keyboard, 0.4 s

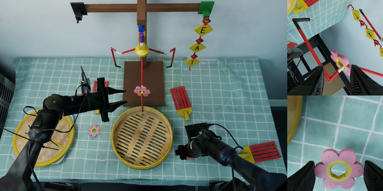R 173 892 150, -5 100 2, 99 4 16, 56. L -82 662 298, 83 43 34, -6 -54 84, 30. Camera 949, -1 91 41, 100 1 0

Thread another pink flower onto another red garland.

R> a26 r42 w33 e26 j14 x11 L> d20 f19 s28 i19 e8 j21
